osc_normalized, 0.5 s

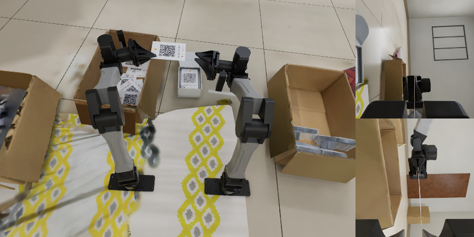R 498 -54 282, 12 99 0, 2 0 100, 29. L 470 136 297, 36 -93 0, -4 -1 100, 0. Camera -147 22 878, 48 0 -88, 4 -100 2

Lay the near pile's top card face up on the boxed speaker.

[0.000, 0.000, 0.000, 0.000, 0.000, 0.000, 0.20, 0.001, -0.010, 0.003, 0.003, 0.006, -0.003, 1.00]
